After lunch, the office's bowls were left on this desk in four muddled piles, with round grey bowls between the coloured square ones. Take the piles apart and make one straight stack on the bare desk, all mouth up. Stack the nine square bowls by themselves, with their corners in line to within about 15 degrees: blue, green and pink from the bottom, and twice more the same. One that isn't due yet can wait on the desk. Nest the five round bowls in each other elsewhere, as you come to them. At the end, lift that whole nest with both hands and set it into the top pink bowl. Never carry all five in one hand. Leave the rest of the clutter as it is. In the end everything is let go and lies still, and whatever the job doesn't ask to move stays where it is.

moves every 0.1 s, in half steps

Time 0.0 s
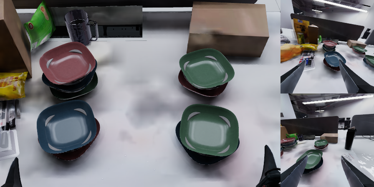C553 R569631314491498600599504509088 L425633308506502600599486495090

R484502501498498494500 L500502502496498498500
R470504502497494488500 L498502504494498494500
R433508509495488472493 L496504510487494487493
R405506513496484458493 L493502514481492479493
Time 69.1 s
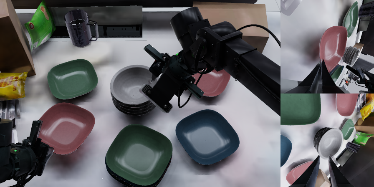C553 R505642363454585525427447543025 L442661328528576559533435568003

R498504498 L503486510506500498498
R498502498 L503486510506500498498
L503486510506500498498
L501488510
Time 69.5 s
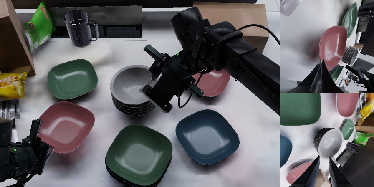C553 R505642363454585525427447543025 L442660329528575560533434568003

L502490506
L502496502
hold
hold
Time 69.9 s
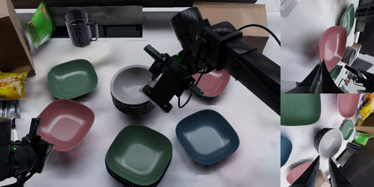C553 R505642363454585525427447543025 L442659329528574561533433566003

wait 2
R510506491500504500500 L510492497
R521510481500508502500 L520482493
R550516460506520504500 L545464480502500500498
R571516447514530507500 L566450471504500500498
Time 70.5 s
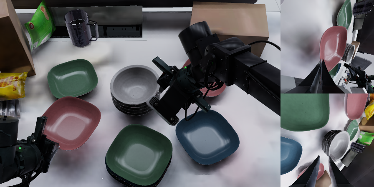C553 R512647355455585526430448549025 L449654327530573562533431565003

R589522434518540509500 L592452461504498500498
R596526431519544511500 L606460455504496500498
R602528429519546511500 L613482452506494502498
R602528431519546511500 L614494454508492502498
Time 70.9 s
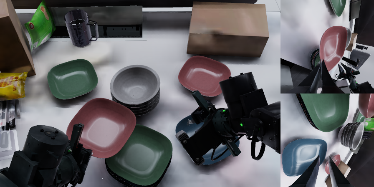C553 R528653339459581541444442559025 L468647319532570563535429561003

R595526437518542509505 L604500461508492500498
R589524440516540509505 L594496469508492498498
R564516461512530507500 L563494481508492498498
R541508478510520504500 L539496490506492500498
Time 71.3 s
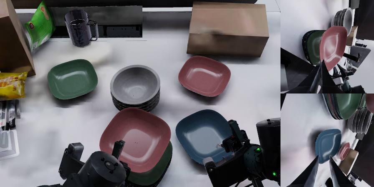C553 R545660325466576555463435566029 L488648311533568566535427558003

R520498497508512502500 L510498500504492502498
R510496504506506500500 L498498504504494502498
R504494508504504498500 L494500504
R504496506 L494500504
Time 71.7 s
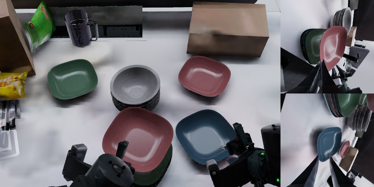C553 R546660325467575557465434566029 L490647311532567567533426558003

R506496506 L494500504
R504496506 L494500504
R502496504 L494502502
R502496504 L496502500
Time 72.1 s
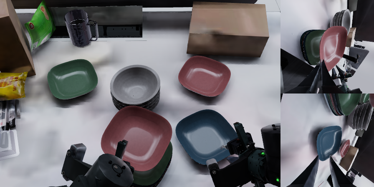C553 R547660325468575558465434566029 L489647312530567568533425558003

R500496504
hold
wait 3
R502516494 L502512498
R506532490 L506522496
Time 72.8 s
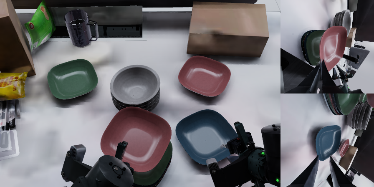C553 R547660325468574559466433566029 L489649311530567568534426558003

R504548494 L512536495498500500498
R498550502 L516544495
R491538514 L512538497
R489526517 L506528500
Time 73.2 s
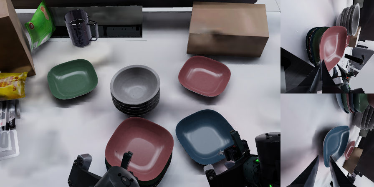C553 R547669326469575558465434567029 L491656310529568567535427559003

R491514514502500502483 L504508502500500498526
R496506508500500502483 L502500500500500498526
R498500502500500500478 L500496496500500498531
R500500500500498500486 L498494494500500498516
